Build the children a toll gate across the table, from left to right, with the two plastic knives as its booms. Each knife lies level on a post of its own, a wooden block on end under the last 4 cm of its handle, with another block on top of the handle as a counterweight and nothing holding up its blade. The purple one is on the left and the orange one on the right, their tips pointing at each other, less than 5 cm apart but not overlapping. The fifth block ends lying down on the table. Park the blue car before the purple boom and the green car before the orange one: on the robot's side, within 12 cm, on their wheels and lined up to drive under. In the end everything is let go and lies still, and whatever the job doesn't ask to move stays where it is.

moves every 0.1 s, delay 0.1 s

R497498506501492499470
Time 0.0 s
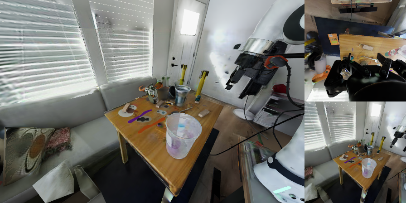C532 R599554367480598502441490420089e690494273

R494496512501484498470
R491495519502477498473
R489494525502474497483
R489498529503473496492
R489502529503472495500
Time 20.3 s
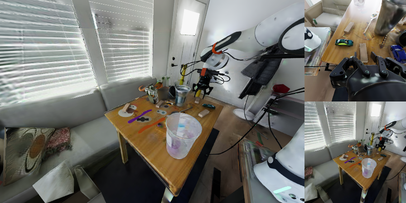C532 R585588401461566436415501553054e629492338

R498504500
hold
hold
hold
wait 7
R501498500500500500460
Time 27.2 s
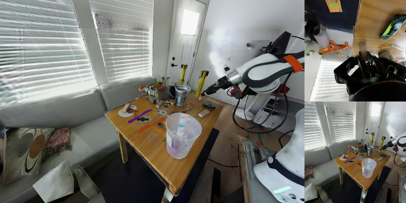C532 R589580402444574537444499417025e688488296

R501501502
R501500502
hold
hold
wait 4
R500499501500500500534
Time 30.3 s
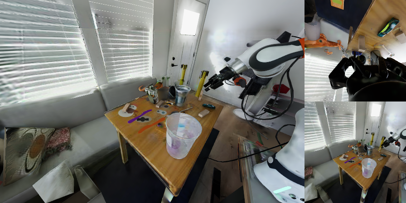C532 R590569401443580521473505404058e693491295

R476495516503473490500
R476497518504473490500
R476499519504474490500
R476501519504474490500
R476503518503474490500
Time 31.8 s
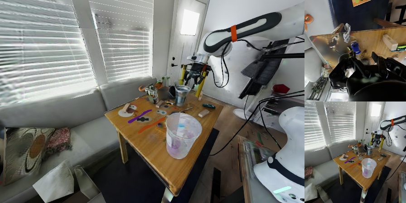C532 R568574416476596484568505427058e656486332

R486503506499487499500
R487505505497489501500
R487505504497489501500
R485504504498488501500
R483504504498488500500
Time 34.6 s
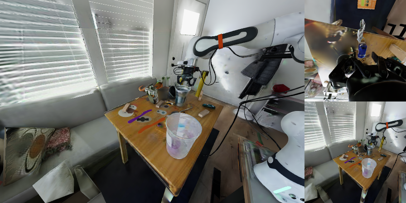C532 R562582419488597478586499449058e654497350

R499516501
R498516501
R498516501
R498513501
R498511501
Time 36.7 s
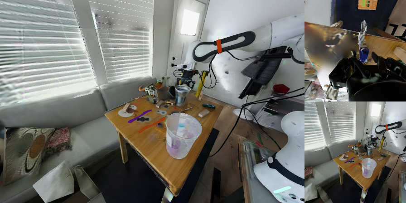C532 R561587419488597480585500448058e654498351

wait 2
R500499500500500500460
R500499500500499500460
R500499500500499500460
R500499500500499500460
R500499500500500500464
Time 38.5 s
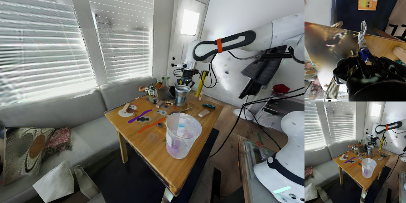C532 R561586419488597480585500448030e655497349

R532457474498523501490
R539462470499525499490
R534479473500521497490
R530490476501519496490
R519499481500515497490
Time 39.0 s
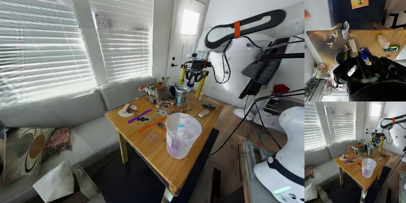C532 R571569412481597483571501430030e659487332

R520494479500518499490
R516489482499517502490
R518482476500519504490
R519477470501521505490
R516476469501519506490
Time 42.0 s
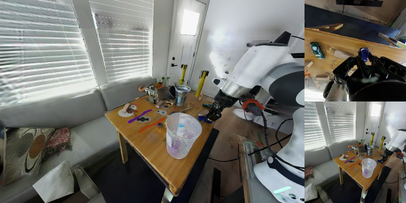C532 R572588342483598512449501414030e688489288

R495500500501504504490
R495501500501504504490
R494502500501503504490
R494502500501503504490
R494500500501503503490
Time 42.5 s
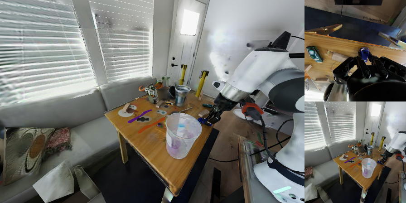C532 R572591341482598512446501416030e687488288

R495498501501503503490
R496497501501503502490
R496497501500503502490
R497497501500502502490
R497497501500502502490
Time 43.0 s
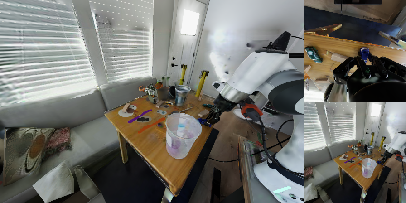C532 R572591341482597513446501416030e686488288

R497497500
R497497500
R498497500
R499497500
R499497501
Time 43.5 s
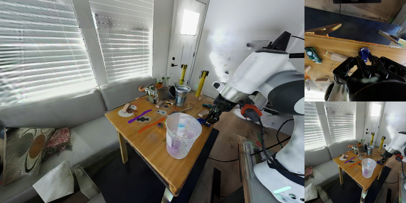C532 R571591341481597513444500417030e686488287

R500497501
R500498500
R500498500
R500498500
R500498500
R500498500
R500498500
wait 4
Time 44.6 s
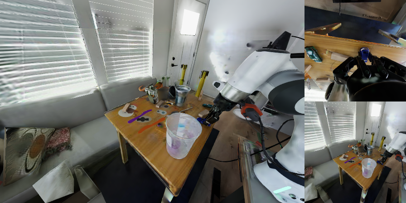C532 R571591341480597513444500417030e686488286

hold
R501500500500500500523
R501500500500500500523
R501500500500500500523
R501500500500500500515
R501501500500500500506
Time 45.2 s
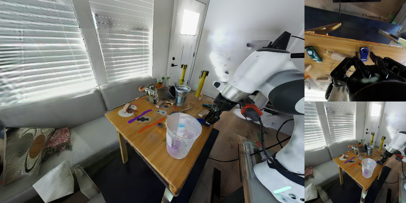C532 R571591341480597514444500417050e687488286

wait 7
R502489499
R505478497
R506473498496505500500
R506471500492511500500
R505476503487516500500
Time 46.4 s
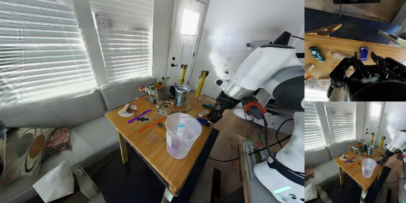C532 R572587340481597512442499418053e689490285

R504482506485520500500
R503487509483522499500
R502490510482523499500
R500493512482523498500
R499495513482523498500
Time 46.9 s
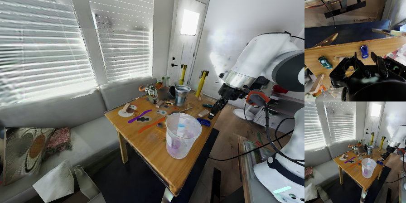C532 R575581342480598499425484436053e691491284

R499496514482523497500
R499497514481523497500
R499497514481523497500
R499497515481523498500
R499498515481523498500
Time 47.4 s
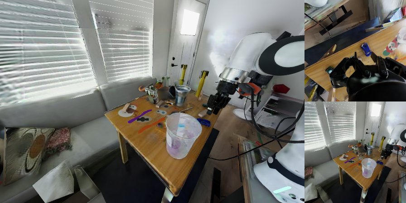C532 R577580345477596484410473465053e686488286

R500498515481523497500
R500498515481522497500
R500498515481522497500
R500499516481523497500
R500499516481523497500
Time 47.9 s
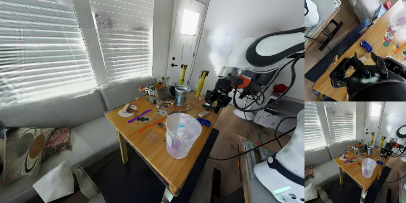C532 R578579349470591470405468497053e682486289

R500500516481523497500
R500500515481523497500
R500500515481523497500
R501501515481522497500
R501501516481522497500
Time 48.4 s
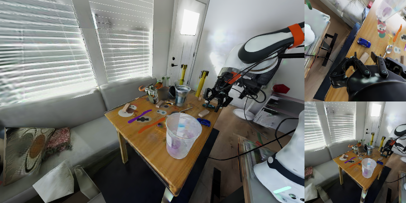C532 R579579353460583461409471531053e678484292

R501501516480523497500
R501502516480523498500
R501502516480523498500
R502502516481521498500
R502502515482520497500
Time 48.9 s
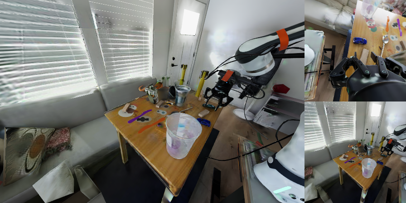C532 R581580358448573456422481560053e675483294

R501501513485516497500
R500501512486516497500
R500501512485516498500
R500501511486515498500
R501502508489510498500
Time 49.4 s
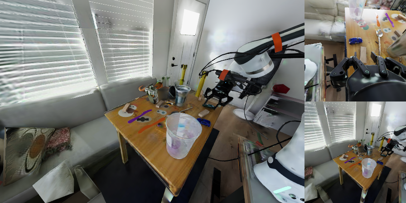C532 R581580361439566457437493577053e674482295

R501503505493506498500
R499502503495503498500
R499502502496502498500
R499502502496502498500
R499502502496501498500
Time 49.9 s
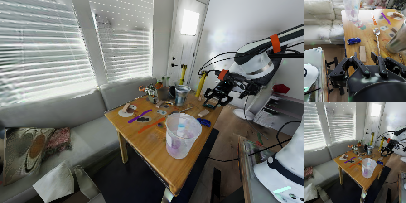C532 R582580362437564457442497581053e673482296

R499501503497501499500
R499501504
R499500504
R500499502
hold
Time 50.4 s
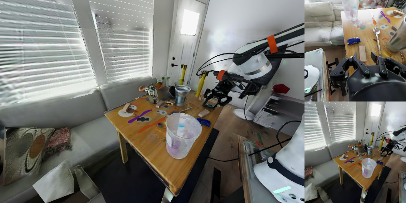C532 R581581363437564456443500582053e671482297

hold
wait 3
R497506498
R494511496
R493516495
R492518495
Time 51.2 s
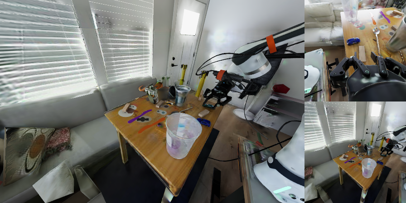C532 R581581363437563455443501582053e670481298

R493520496
R495519498
R496519499503499500500
R497518500503499500500
R497518500503500500500
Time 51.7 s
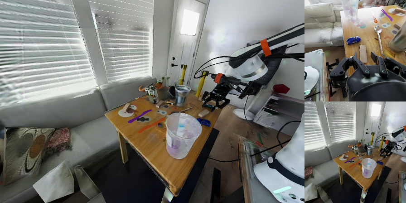C532 R580585362437563454443502582053e668481300

R497515500503500501500
R498512499503500501500
R498510499503500501500
R498508499503500501500
R498507499503499501500
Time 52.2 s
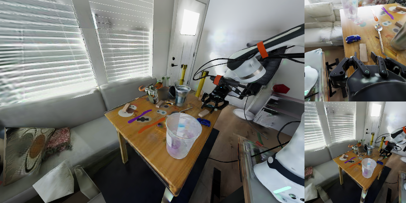C532 R580587362437563454443502582053e667481302

R498507499503499501500
R498506499
R499504499
R500502500
hold
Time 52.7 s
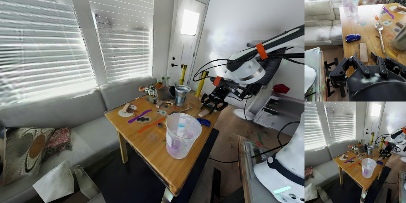C532 R579589362437564455442500582053e667481302

hold
hold
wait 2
R500499500500500500460
R500499500500500500460
R500499500500500500460
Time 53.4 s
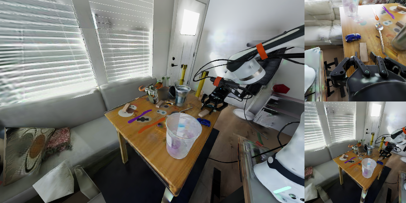C532 R579589362437564456442500582045e667481302

R500499500500500500460
R500499500500500500470
R500499500500500500476
R500499500500500500476
R500499500500500500476
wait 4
R500489500
R500479500
R498469498503498500490
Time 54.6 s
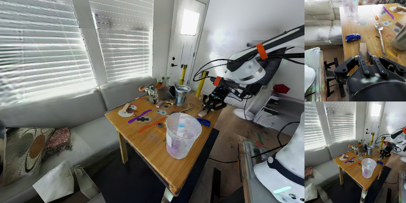C532 R579589362437564456442499582025e667481301

R498461495505495499490
R498466492511490498490
R498472490515486498490
R497481488519484497490
R496487488520482497490
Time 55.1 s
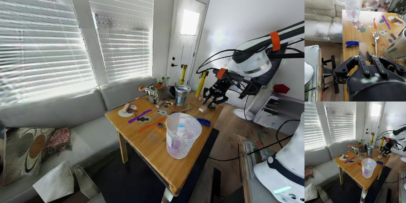C532 R576577361439567458435489575025e673482296

R493491489522481498490
R492494489523481499490
R491496489524481499490
R491498489524481499490
R491500488524481499490
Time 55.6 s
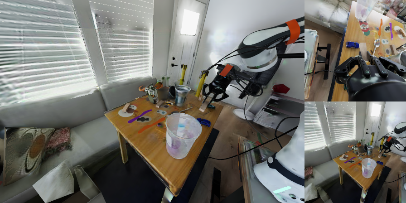C532 R572572357448577464421471554025e677484291

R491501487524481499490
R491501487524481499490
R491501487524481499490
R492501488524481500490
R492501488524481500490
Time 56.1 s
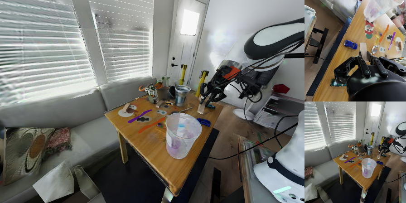C532 R566571353454585476412460525025e680485288

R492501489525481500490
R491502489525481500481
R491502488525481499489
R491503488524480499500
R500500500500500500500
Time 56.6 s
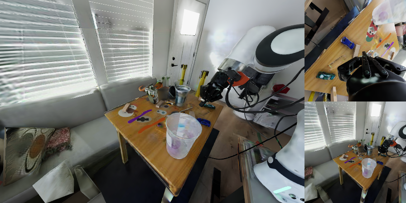C532 R561569348456589490411456492001e683487285

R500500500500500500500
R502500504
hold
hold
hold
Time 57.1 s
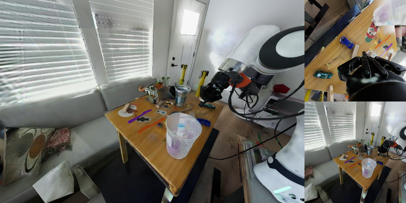C532 R560569348456589492411455490001e684487285

R500508505501504492540
R499515510501508485540
R498521515501513479540
R497525520501516475534
R497526522500516475526
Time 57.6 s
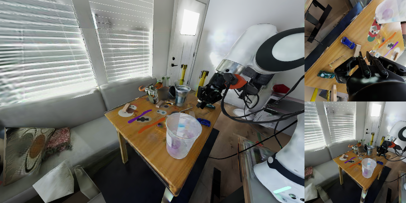C532 R560572348464593495407464497026e679485285

R497524522500515477517
R497520520500513480508
R498514516500509485500
R499511514500507487500
R500509512500507488500
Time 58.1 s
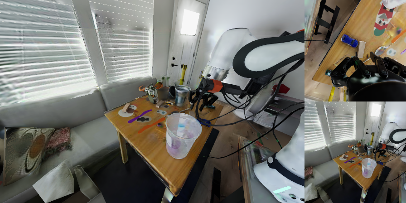C532 R558579353484599498402485511047e664481289

R501508512501507488500
R501509512501507488500
R501510512501507488500
R501509510501506489500
R501506509501504491500
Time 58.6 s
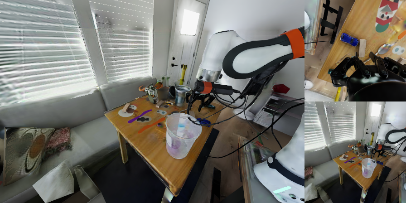C532 R558582355495600499402495518047e657479292

R501504507501503494500
R502502506501502495500
R504501506501502496500
R504501505501501496500
R503501504501501497500
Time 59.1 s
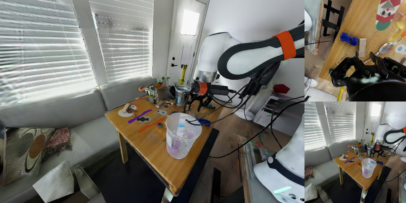C532 R558583356499600499402499520047e654479294

R501501503
hold
hold
hold
hold
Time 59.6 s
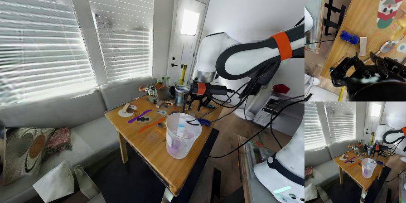C532 R558583357501600499402501521047e653479295

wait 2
R500506499
R500512499
R500516499501501501500
R500518499
R500518500
R500516500
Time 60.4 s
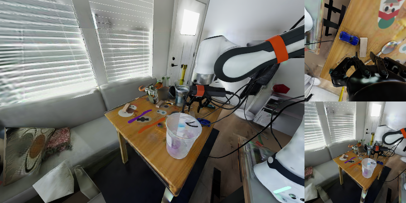C532 R558586357502600499402502522047e652479296

R500515501
R500514501
R500514501
R500511500
R500508500
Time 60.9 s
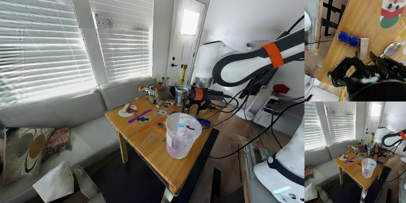C532 R558590357502600499402502522047e650479297

R500506500
R500504501
R500504501
R501504500
R501502500
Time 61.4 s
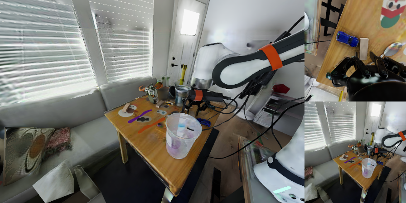C532 R558591357501600499402501522047e650479297

hold
hold
R501498500
R501498499
R501498499
hold
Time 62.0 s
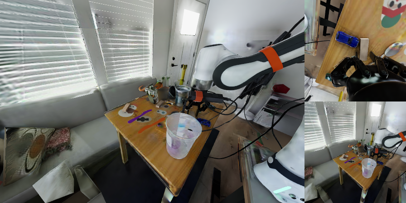C532 R558592357500600500402500522047e650479297

hold
hold
hold
hold
hold
R500500500499500500460
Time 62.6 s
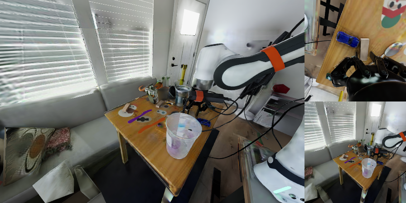C532 R558591357500600500402500522047e651479296

R500500500499500500460
R500500500499500500460
R500500500499500500466
R500500500499500500475
R500500500499500500476
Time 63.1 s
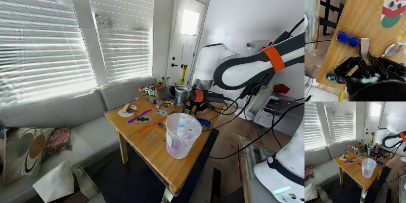C532 R558591357500600500402500522025e651479296

R500500500499500500476
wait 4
R499491499
R499481499
R490473492500508500490
R480468485500516501490
R470471477500523501490
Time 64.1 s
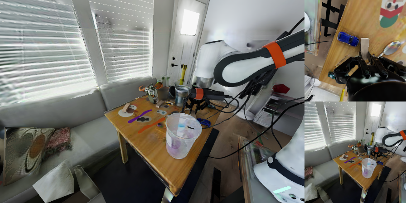C532 R558588357501600500403501526025e651479296

R463477471500526501490
R458485474500527501490
R454491481499528500490
R453498493499527500490
R455502503498525500490
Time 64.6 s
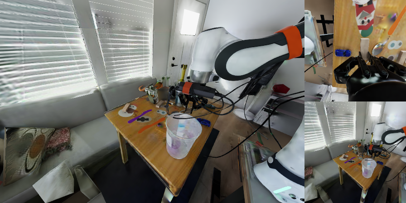C532 R547580349499600501416499555025e649479295

R460505509498521499490
R471505509499514499490
R476504510499512499490
R479502509500510499490
R481500508501509499490
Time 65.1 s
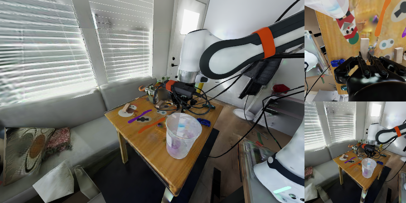C532 R537581351499600498431500572025e641480301

R482500507502508499490
R484501506502507498490
R484501506502507498490
R485501506501507499490
R485501506501506499490
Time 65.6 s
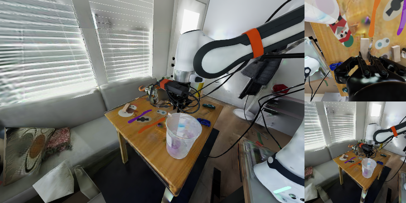C532 R533582353499600498438501578025e637480304

R488501505501504499490
R490500503502503499490
R492500502
R494500501
R494499501
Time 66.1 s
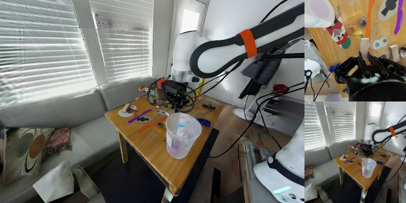C532 R531582354499600498441501581025e635481306

R494499501
R495500501
R496500501
R498501501
hold
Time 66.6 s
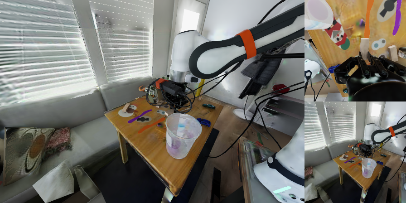C532 R529582354499600500442500581025e634481306

hold
hold
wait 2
R489502496
R479504494
R476505493
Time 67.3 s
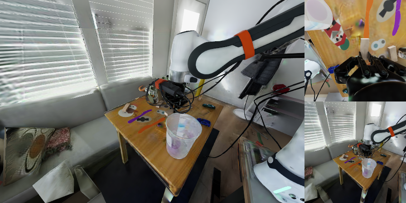C532 R528582354500600500442500581025e633481307

R474509493
R477511495
R479511495
R484508496
R488509497
